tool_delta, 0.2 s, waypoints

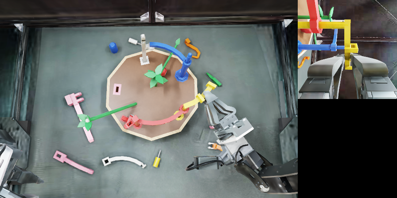R 127 520 121, -56 0 83, -1 -100 0, 8. L -243 506 -80, 46 87 -19, 36 1 93, 24. Camera 718, -1 98 22, 100 1 0

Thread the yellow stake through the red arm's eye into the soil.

R500494500500500500492 L500500500500500500501
